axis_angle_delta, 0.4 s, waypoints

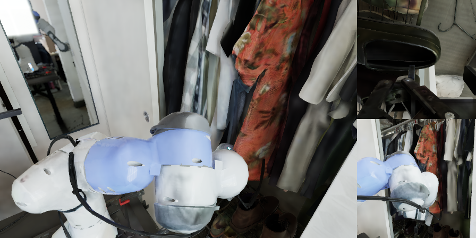R 503 -33 -96, 2 21 -98, -97 -25 -7, 67. Camera 8 -481 737, 48 69 -54, 82 -57 0

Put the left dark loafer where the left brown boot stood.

position: 0.4 0.2 -0.3; rotation: 0.11 -0.86 0.50 0.6; gripper: 6.7
